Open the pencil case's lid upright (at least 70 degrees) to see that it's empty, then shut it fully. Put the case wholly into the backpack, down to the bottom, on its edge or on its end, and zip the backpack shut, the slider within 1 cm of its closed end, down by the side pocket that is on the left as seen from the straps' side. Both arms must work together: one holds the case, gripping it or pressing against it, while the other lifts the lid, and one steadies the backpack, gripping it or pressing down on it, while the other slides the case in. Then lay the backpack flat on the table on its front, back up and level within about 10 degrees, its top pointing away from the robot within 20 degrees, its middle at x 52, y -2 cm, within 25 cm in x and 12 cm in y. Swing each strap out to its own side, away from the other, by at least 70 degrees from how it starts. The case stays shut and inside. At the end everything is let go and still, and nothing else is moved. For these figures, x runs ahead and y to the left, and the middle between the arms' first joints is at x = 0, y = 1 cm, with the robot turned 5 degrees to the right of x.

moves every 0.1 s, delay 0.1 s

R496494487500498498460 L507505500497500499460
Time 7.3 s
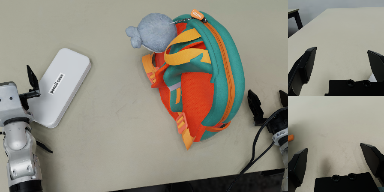C569 R572663315484525596596527509083e562645230 L422649323469502595594515530083e450642237

R491487474501495496460 L514509499495501498460
R488482467501494495460 L518512499493501497460
R485477468503493496460 L513510508490501496460
R483477468503493496463 L509508517488502496463
R484479471502493496480 L506508521488502495479
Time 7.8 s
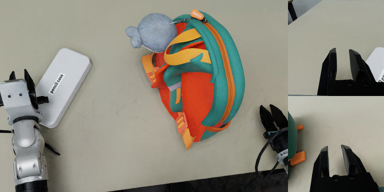C569 R569658303480527594597520515010e563644219 L427652325472512595596513527013e451643238

R478480473502494496500 L504510519486502495500
R474482474502494497500 L504513518485502494500
R476485479502496497500 L504512515487502495500
R473487482501496497500 L503515511487502495500
R468490483501496497500 L502515508486503495500
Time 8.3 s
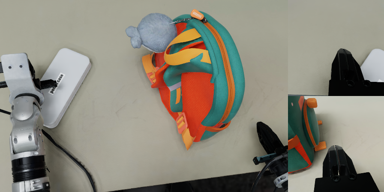C569 R560650291473525593596512525000e561641206 L429655333475531592597509523000e450638248

R469493484500496498500 L502513506487503495500
R469493484500496497500 L502515503487503495500
R467493483499496496500 L502517501487503494500
R469494484499496496500 L501515500488503495500
R467493486500496496500 L501515500487503494500
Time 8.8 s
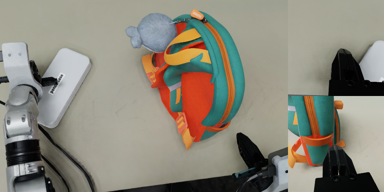C569 R546646284468525591595507532000e559638200 L429662335482550585598505518000e449633254

R464494486500495496500 L501517500486503494500
R471496489499496497500e543465498 L501514499488502495500
R470494499500496502500e555468522 L500509498493501497500
R470491509501500506500
R472496515500501505500 L500497502
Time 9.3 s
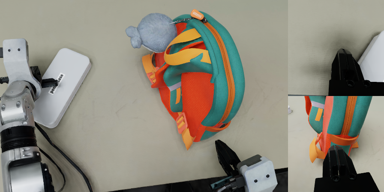C569 R534644282464527589592497538000e571629202 L430668334489564576599499516000e448628259

R478503515497502504500e507515540 L500495503
R483506514496501503500e499516531 L500494503
R491510506495500501500 L500496502
R495512505494501500500 L500498501
R495509507496501500500 L500498501
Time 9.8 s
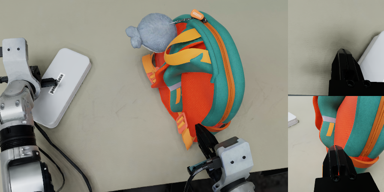C569 R525642289463525589592499539000e575633218 L430667334489564576599499515000e448628259

R494506509497501500500
R496508506497501500500
R497507505497501500500
R497507505497501500500e500501511
R496506506e500501512
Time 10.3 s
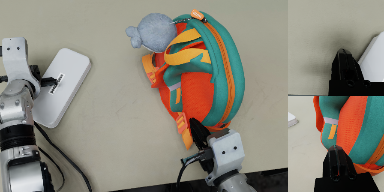C569 R523643292463526589592500538000e573636224 L430667334489563577599499515000e448627259

R496506505
R498505503
R500505501
R501504500
R501503500
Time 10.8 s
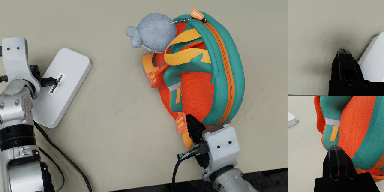C569 R521643294463527589592500538000e573636227 L430667335489563577599499515000e448627259

R501503500
R501503500
R501503500
hold
hold
hold
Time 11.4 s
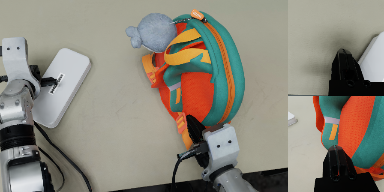C569 R521644294464528589593500538000e573637227 L430667335489563577599499515000e448628259

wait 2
L504503497500506500500
L507506493500511500500
L511505491500517501500
L514502491501520501500
L517501491501522500500
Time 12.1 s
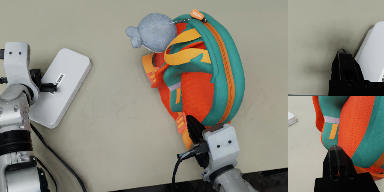C569 R521644294464528589593500538000e573637227 L432668332500563578600499501000e446628257

L519502489500523499500
L521502487499523499500
L522502486499523500500
Re504495504 L524503485500523500500
Re505494504 L524502484500522500500
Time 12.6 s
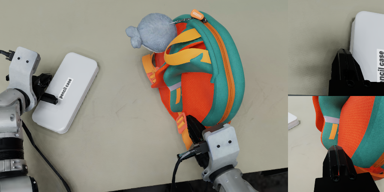C569 R522644294464528589593500538000e573637227 L441667328527563573594499466000e443628254

L525502483500522499500
L525501483500522499500
L526502483500522499500
L526502482500522500500
L527502481499519499500
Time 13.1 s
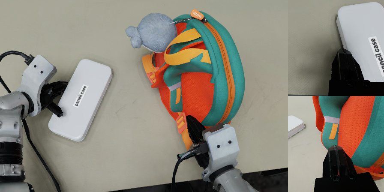C569 R521644294464528589593501538000e574635228 L452667322550562560577500436000e441629252

L528502480499516499500
L526501482500510499500
L523500484500504499500
R506499504500502500500e506493503 L514499492
R513499508500503501500e508490503 L507498499
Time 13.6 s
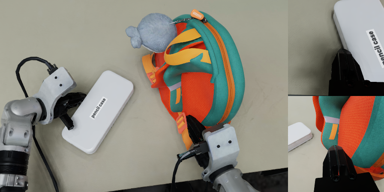C569 R522644294464528589593500537000e574635228 L464668314561563548563499422000e441631248

R516500509500504501500 L498497503
R516500509500504502500 L494495504
R516500508500504500500 L491489506
R516500507500504500500 L490484506
R516499507500504500500 L487486496502501494500
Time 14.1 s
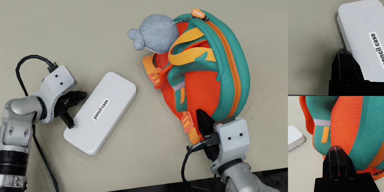C569 R528644297468528591594501533000e577632228 L463666315560563549563500422000e440630248

R518499508500504500500 L483490487504504490500
R518499508501504500500 L481494481507507488500
R516499507501503500500 L482496482507506488500
R513499506501503500500 L484496484507505490500
R509499505 L488497491505502493500
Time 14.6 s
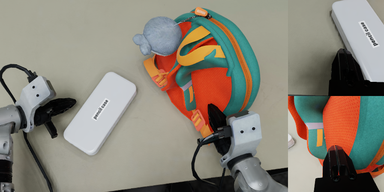C569 R534645300472528592596502529000e578630227 L458663309571553546555498417000e437630244

R506499503 L489498492504501494500
R504499502 L490499492503501494500
R503499501 L490499491503501494500
R503499501 L491500492502501494500
R503499501 L492499493502501495500
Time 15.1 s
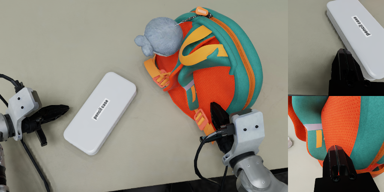C569 R535644301473528592596502528000e579630227 L454663305577546544550499414000e437630244

R502500501 L493500493502500495500
Re503495502 L493499494502500495500
Re503495502 L494499495502500495500
L496500497501499496500
L497499499501498497500
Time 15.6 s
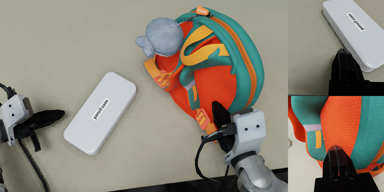C569 R536644301474527593596501527000e579628228 L452663302580541543547499412000e437630245

L498499500501498498500
hold
hold
hold
hold
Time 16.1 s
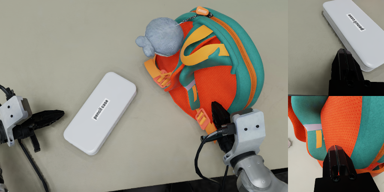C569 R535645301474528592596502527000e579629228 L452663302581540543547500412000e437630245

hold
hold
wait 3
R504500502
R507500504500502500500
R514499508500503500500
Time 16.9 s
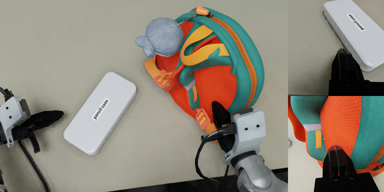C569 R536645302474528592596502527000e579628228 L451663302581539544549499413000e437630244

R518499511500504500500
R523499516500504499500
R526499520500503500500
R528499524500503500500
R528499526500504500500
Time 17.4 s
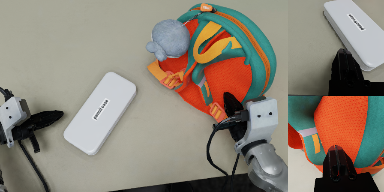C569 R544645308477528593597502523000e580627230 L451663302581539544549499413000e437630244

R526500529500504500500
R525501530500504500500
R523503531499504500500 Le496495501
R520504531499504500500 Le496494501
R517504530
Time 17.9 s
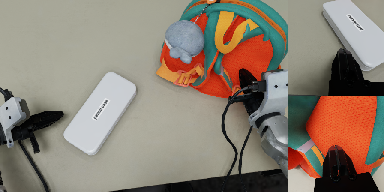C569 R553644322482527595598502518000e578627237 L452663301581539543548498412000e437629244

R514504529 L500499502
R511504524 L499498503
R508504519 L499498502
R506502505
R505498494
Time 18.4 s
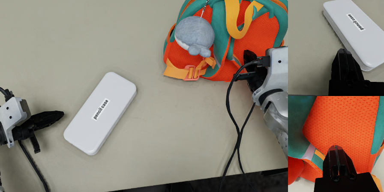C569 R557645332484528595599502516000e575628245 L452663301581539544548499412000e436629244

R500492478
R496485470
R481487470502495501500
R470491476502491501500
R474493485502492501500
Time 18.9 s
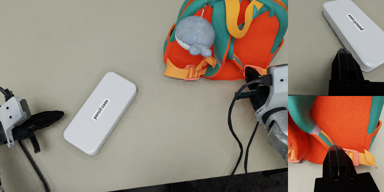C569 R555646321481531593598501519000e579626238 L452663301581539544548499412000e436629244

R473498487501492500500
R469504487500491499500
R463509485500489499500e494511497
R475507490500492498500e495510498 Le498495502
R476507490500492498500 Le497495502
